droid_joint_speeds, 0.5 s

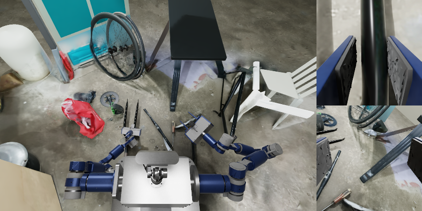R joints -47 36 49 -153 31 73 22, 413 -190 544, 80 47 -38, 60 -66 46, 69. L joints -100 -101 124 -56 31 44 -46, 553 202 67, 57 -2 -82, -10 -99 -4, 26. Camera -142 3 1584, 53 -1 -85, 1 -100 2

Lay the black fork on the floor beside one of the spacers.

[0.00, 0.00, 0.00, 0.00, 0.00, 0.00, 0.00, 0.19, -0.02, -0.01, -0.01, 0.11, 0.05, -0.08, -0.06, 1.00]
